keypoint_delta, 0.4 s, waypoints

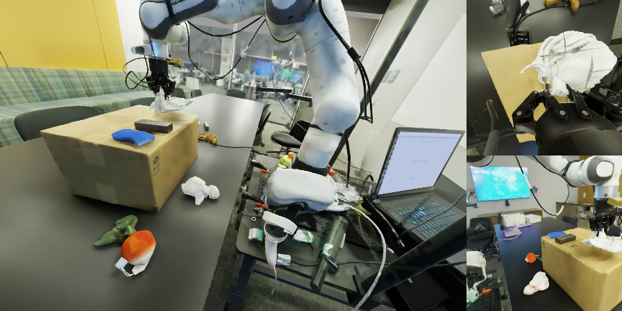R -310 167 739, 3 100 0, 96 -2 -29, 45. Camera 512, 7 49 87, 99 -15 0

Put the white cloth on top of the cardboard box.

R453529451531499488455502512
